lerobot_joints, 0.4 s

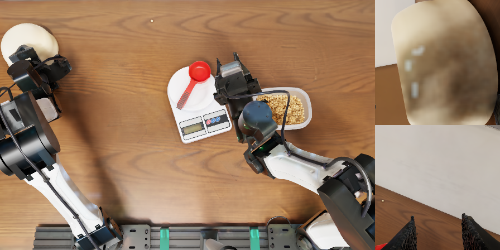R joints 36 94 35 60 24 -21, 400 -44 228, 98 22 2, 20 -91 36, 40. L joints 28 128 64 42 0 91, 500 517 52, 81 43 -39, -35 -17 -92, 97. Camera 30 51 883, 31 0 -95, -1 -100 -1
{"right_j1.pos": 35.9, "right_j2.pos": 93.8, "right_j3.pos": 34.5, "right_j4.pos": 60.5, "right_j5.pos": 23.5, "right_j6.pos": -20.8, "right_grip.pos": 41, "left_j1.pos": 27.8, "left_j2.pos": 128.3, "left_j3.pos": 63.7, "left_j4.pos": 41.7, "left_j5.pos": 0.0, "left_j6.pos": 91.1, "left_grip.pos": 99}

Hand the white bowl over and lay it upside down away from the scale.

{"right_j1.pos": 35.9, "right_j2.pos": 93.8, "right_j3.pos": 34.5, "right_j4.pos": 60.5, "right_j5.pos": 23.5, "right_j6.pos": -20.8, "right_grip.pos": 41, "left_j1.pos": 27.7, "left_j2.pos": 115.3, "left_j3.pos": 61.2, "left_j4.pos": 21.5, "left_j5.pos": -0.1, "left_j6.pos": 90.5, "left_grip.pos": 100}
